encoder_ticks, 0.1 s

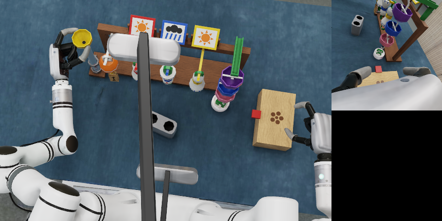R joints 1 -60 4 -111 -89 83 2, 308 -325 237, 44 70 -57, 89 -25 38, 59, tips -4 83 137, -15 134 153, -14 79 81, -30 80 71, -46 83 61. L joints -21 -100 -24 -72 69 75 -57, 478 297 246, 57 -66 49, 76 64 -2, 55, tips 2 82 133, 19 132 150, 18 80 81, 34 81 71, 54 79 71. Camera -4 -1 1354, 26 3 -97, 11 -99 0
2055,1367,2089,781,1037,2992,2072,59,-4,83,137,-15,134,153,-14,79,81,-30,80,71,-46,83,61,1809,909,1772,1233,2838,2897,1396,55,2,82,133,19,132,150,18,80,81,34,81,71,54,79,71

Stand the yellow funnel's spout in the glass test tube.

2055,1367,2089,781,1037,2992,2072,58,-4,83,137,-14,134,153,-14,79,81,-30,80,71,-46,83,61,1807,895,1776,1258,2844,2897,1381,10,2,82,134,19,132,150,18,80,81,34,81,71,54,79,71
